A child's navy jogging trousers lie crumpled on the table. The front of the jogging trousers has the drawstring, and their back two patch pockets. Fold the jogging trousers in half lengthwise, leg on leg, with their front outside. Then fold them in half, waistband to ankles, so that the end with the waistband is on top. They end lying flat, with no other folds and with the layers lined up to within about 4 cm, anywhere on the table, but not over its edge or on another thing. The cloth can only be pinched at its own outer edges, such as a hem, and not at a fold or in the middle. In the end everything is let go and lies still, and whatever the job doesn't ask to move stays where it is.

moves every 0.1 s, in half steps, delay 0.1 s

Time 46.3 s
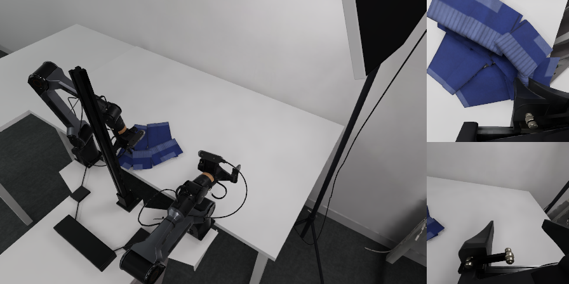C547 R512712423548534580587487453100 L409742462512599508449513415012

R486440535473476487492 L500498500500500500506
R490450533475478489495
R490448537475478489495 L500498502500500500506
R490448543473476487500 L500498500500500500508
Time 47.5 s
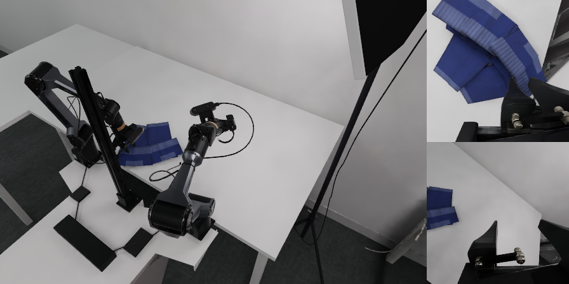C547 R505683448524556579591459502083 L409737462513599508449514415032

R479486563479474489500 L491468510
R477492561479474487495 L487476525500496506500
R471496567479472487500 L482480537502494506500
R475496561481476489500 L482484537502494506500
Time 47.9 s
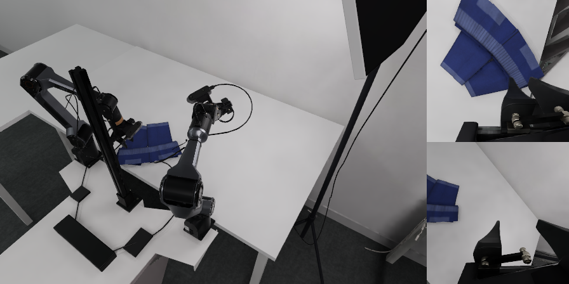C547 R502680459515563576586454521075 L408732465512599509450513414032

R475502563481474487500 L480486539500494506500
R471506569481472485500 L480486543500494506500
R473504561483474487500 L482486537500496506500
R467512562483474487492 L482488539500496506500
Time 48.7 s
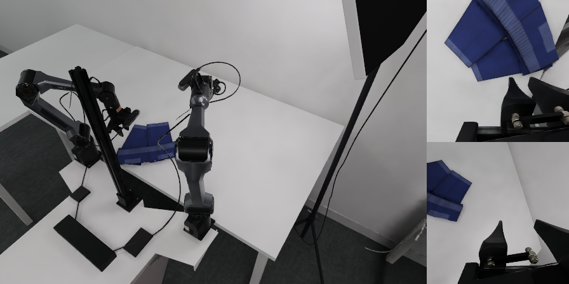C547 R491682482503575566569451553066 L401729478505599509456511411032

R459528558485474487500 L482492541498494504500
R457536556485474487492 L482494539498496504500
R453540554485472487492 L480496539498496504500
R451542552485472487500 L480498539496496506500
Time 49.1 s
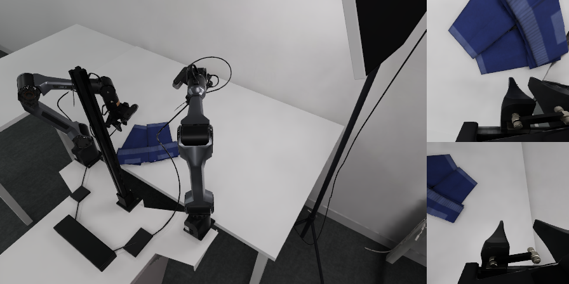C547 R484687492499580560557451566061 L398728485504599509459510409032

R448548549485472485500 L480500539496496506505
R446552547485472487500 L482502541494496506505
R446554545485472487500 L480504541494494506500
R444556543485472487492 L482506541494494504500
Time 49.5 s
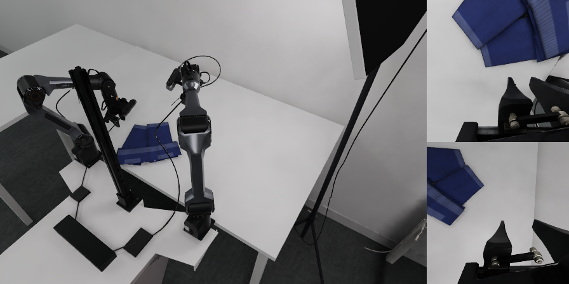C547 R476694500496583555545452576059 L395727491502600509462509408036

R444558539485472487492 L482508539494496504500
R442558537487472487500 L484506541496496502500
R459544522489480489500 L489504529
R461546518489480489500 L491506530498496500500
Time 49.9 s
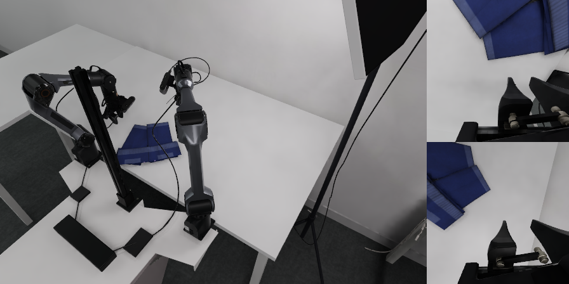C547 R466704508493588548528456585052 L390729498499600505465504406036

R457552516489478489500 L492508536498496500500
R447560521489476489500 L488510543496494500500
R459548512492482490500 L494506532
R458550510492480490493 L492508532
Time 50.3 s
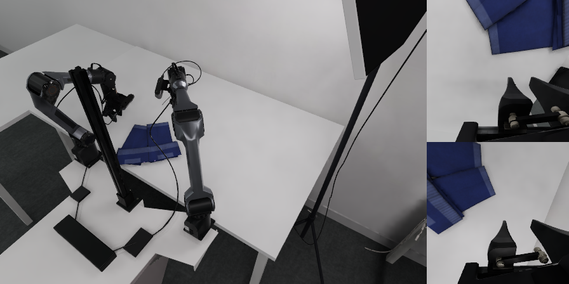C547 R458712512492590543516459590052 L388730503498600503468502405036

R455554512491478488493 L490510537498496500500
R447562517489474489500 L488512543
R458550510490482491500 L492510532498496500500
R460554502490482491500 L492510532
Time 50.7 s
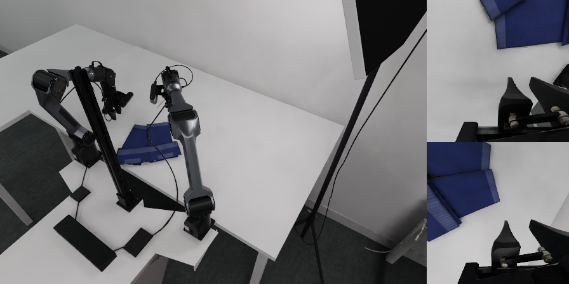C547 R451721515491592539503462592046 L386731507498600502470501405036

R458558498492480490500 L490512537498496500500
R452564498491476488500 L488514541498494500500
R460554496492480490500 L490512535
R466546498494484492493 L491510528498496498500
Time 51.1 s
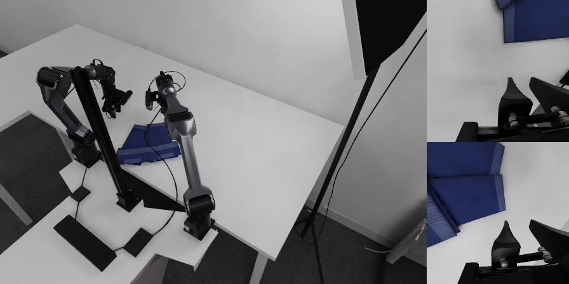C547 R445729515491594534493465594046 L384733512497600501472500404036

R472540495494486492493 L493510526
R474534497494488492500 L495510524
R478532495494488492500 L495508522498498500500
R482528495494490494500 L497506518
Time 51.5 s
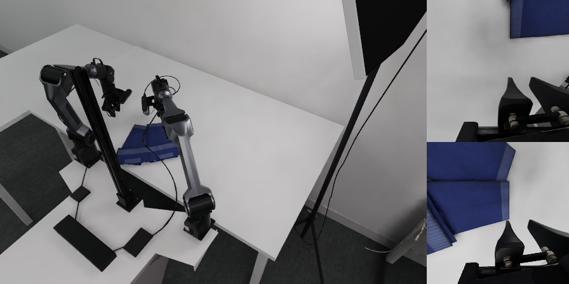C547 R439737516491595531484468593039 L382734516498600500474499403036

R486522495496492494500 L497506516
R490518494496492496500 L497506514
R490518492496494496500 L499506514500498498500
R490518494496494496500 L499504514
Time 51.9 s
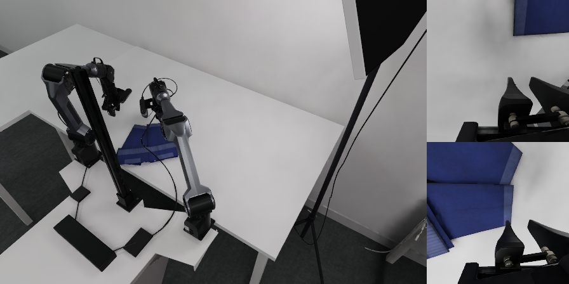C547 R437740516491595529480470593039 L381735517498600499475498403036

R486518495496494496500 L499504514
R490514494496494496500 L499504512
R494510492496496496500 L500504508
R498506492 L502502506
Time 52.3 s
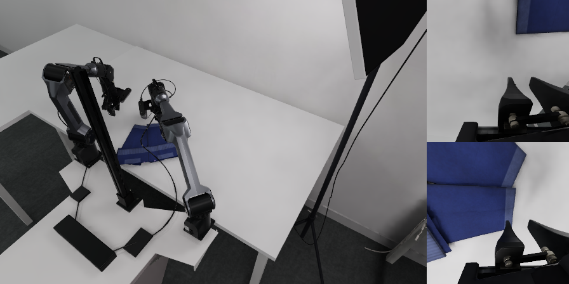C547 R435742516491596528477471593039 L381736518498600499475499403036

R500504494 L502502506
R498504494 L502502506
R498504494 L502502506
R500502494 L502502504
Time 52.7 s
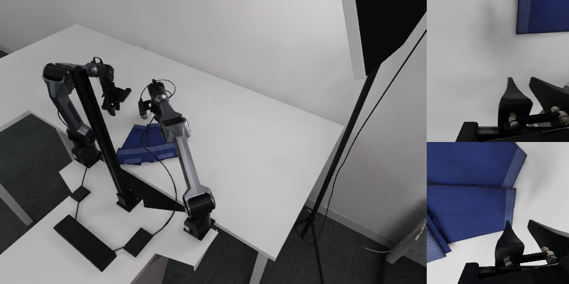C547 R435742516491596528477471593039 L381736519498600499475499403036

R500502496
hold
hold
hold
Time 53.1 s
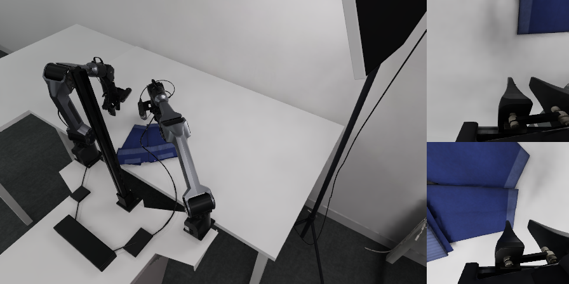C547 R435743515492596527476472593039 L381736519499600499475499403036

R504516508500502500500
R509528512500504500500
R511534515500506500500
R513530517502506500500
R511522521504506500500
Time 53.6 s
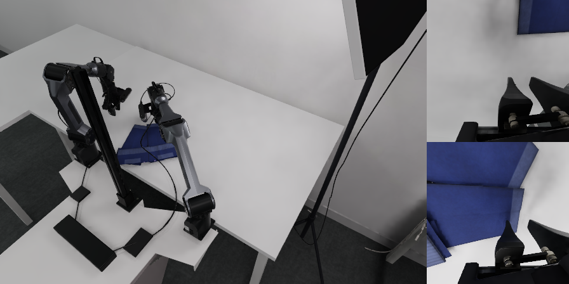C547 R435747515493597525476474594039 L381736519499600499475499403036

R511512519504506502500
R509512518504506502500
R511518513504506502500
R511522513502506502500
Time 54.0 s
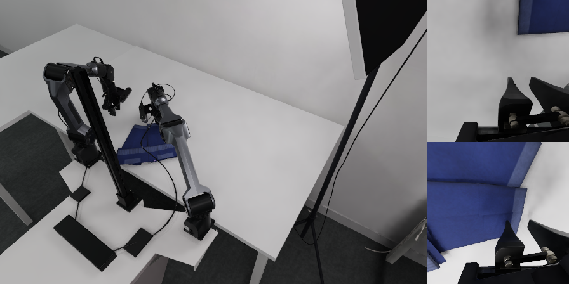C547 R435748516494596526476474594039 L381736519499600499475499403036

R511528511502506502500
R511528511
R508528510
R508528510
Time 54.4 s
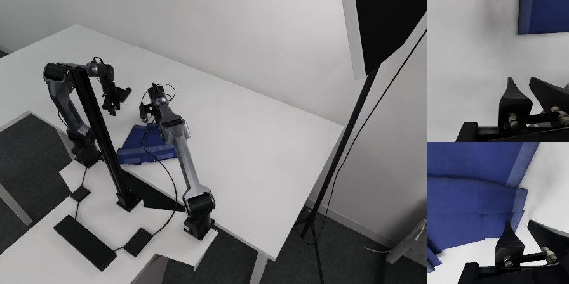C547 R435749516494596526477473593039 L381736519499600499475499403036

R508528508
R508528508
R508528508
R508526508
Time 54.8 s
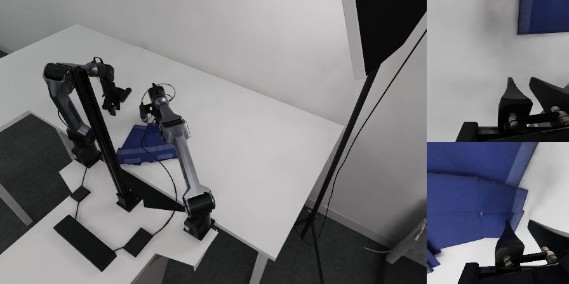C547 R435749517494596527478472593039 L381736519499600499475499403036

R508526506
R508526506
R508526506
R508526506
R508526506
R508526506
R508524504
R508524504
R508524504
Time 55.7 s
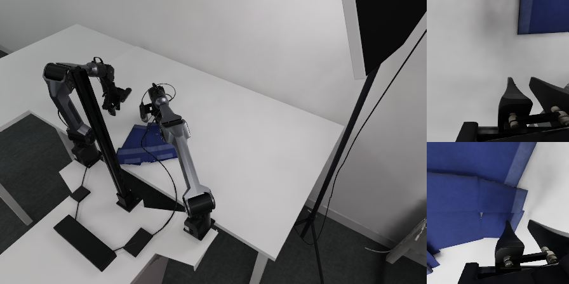C547 R435748517493596528478472593039 L381736519499600499475499403036

R508518504
R508510504
R508512504498502500489
R508512502498502500489
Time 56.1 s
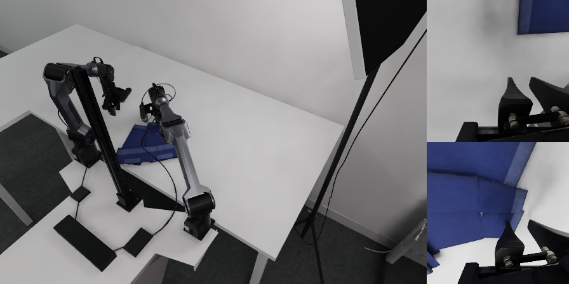C547 R435749517493596528478472593037 L381736519499600499475499403036

R508514504500502500480
R508516504500502500485
R506514504500502500478
R506510506500502500484
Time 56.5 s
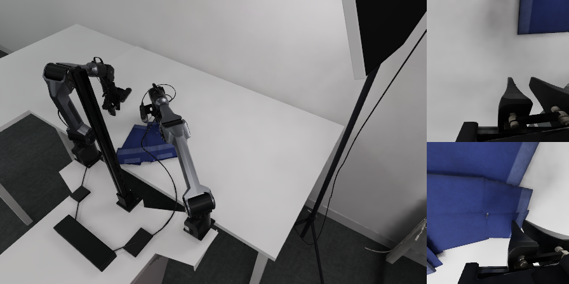C547 R435749517494596527478473594017 L381736519499600499475499403036

R506508508
R506506506
R506508504
R506506504
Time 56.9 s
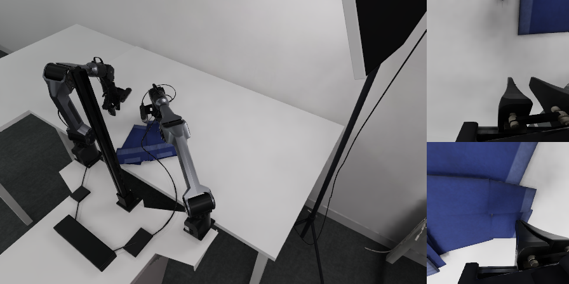C547 R435750517494596527478472594000 L381736519499600499475499403036

R506506502
R506506502
R506506500
R504504500
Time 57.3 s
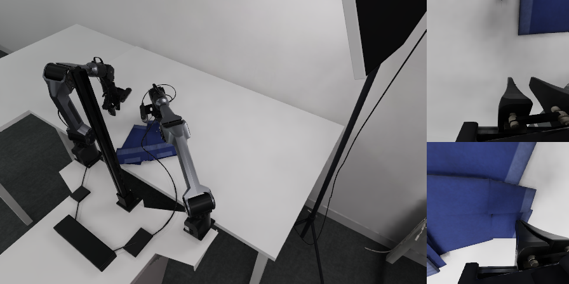C547 R435750517493596527479472594000 L381736519499600499475499403036

R504504500
R504504500
R504504500
R504504500
R504504500
R504504500
R504504500
R502504498
R502504498
R528508499496512500500
R552512499494522498500
R572512498490528498500
R592514496488532497500
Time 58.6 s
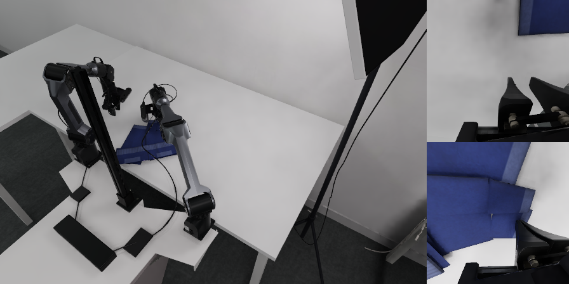C547 R436750518493596528485471595000 L381736519499600499475499403036

R608514491486532495500
R611514483484532495500
R609514475482530493500
R605514467480530493500
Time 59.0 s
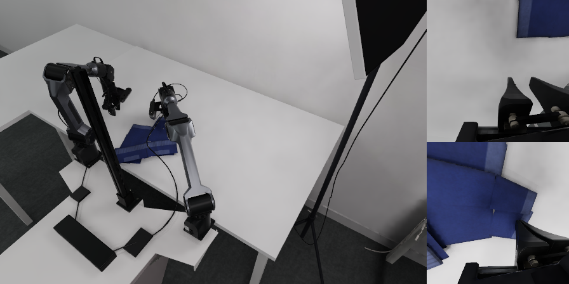C547 R448750520496596528501472596000 L381736519499600499475499403036

R600516459478530495500
R600516453478530495500
R598516449478530495500 L508500500
R595516445476530497500 L516500497
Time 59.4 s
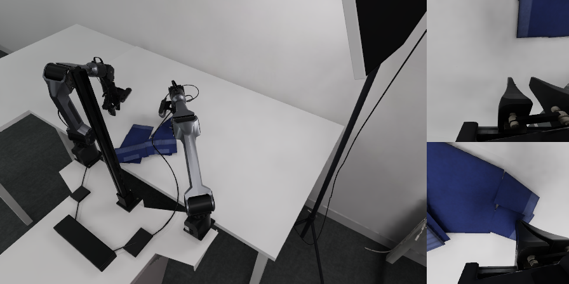C547 R461750518499597524516477596000 L381736519499600499475499403036

R591516441476530497500 L540500492498502498500
R591516437474530499500 L563500487500506496500
R579506440476526499500 L577500484500506496500
R567494445478522497500 L579500482500506496500
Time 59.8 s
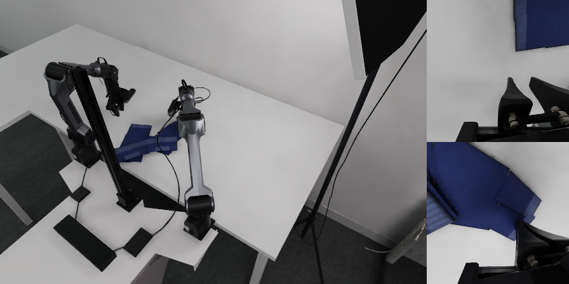C547 R472750515501598519531482593000 L387736518499600499473499404036

R548480456482514497514 L581500484500504494500
R532466466490508498510 L581500484498504494500
R519468473492502498506 L556498489
R507464482496500498515 L550498490500504498500
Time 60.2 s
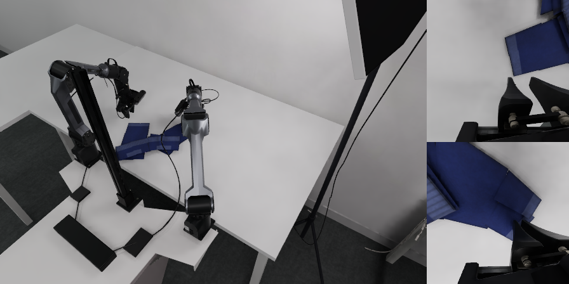C547 R480750511502599514539486591011 L400736516502600498470499405036

R500454492500500500515 L547498488500504498500
R498450496504500500509 L549500488
R494452500 L534500490
R490448504508498502516 L530500493498502498500
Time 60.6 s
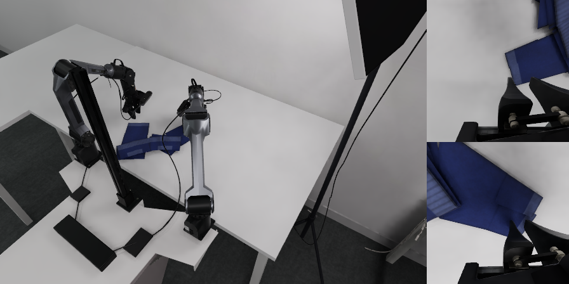C547 R483749510503599512541488591025 L407736514502600498468499405036

R488446507508498502516 L528498493
R488444507510498502508 L528498493
R486442507510498502500 L526498491500502498500
R486440509510498502500 L524498493
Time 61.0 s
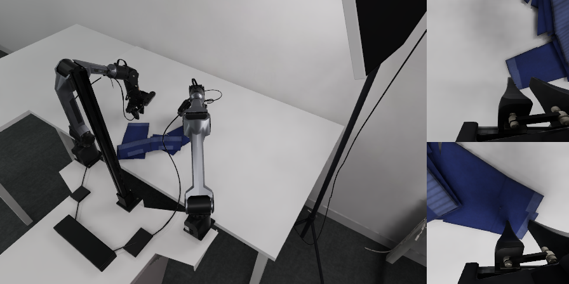C547 R483749510503599512541488590040 L411737514503600498467499406036

R484440507508498502500 L524498493
R486438509510498504500 L524498493498502498500
R484440509510498504500 L520500493
R484444505508498502500 L512500493
